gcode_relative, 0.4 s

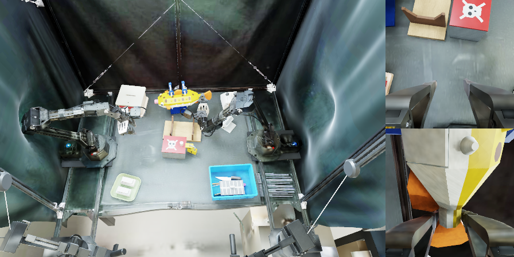R 281 -127 126, 100 5 3, -3 2 100, 29. L 48 244 160, 2 -46 -89, -100 -4 0, 40. Camera -690 -14 1340, 53 -3 -85, -4 -100 1

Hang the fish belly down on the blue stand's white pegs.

T1 G91 G1 X-0.4 Y0.5 Z0.5 A0.2 B-0.3 C0.1 S0.0
T2 G91 G1 X0.0 Y0.0 Z0.0 A0.0 B0.0 C0.0 S40.0
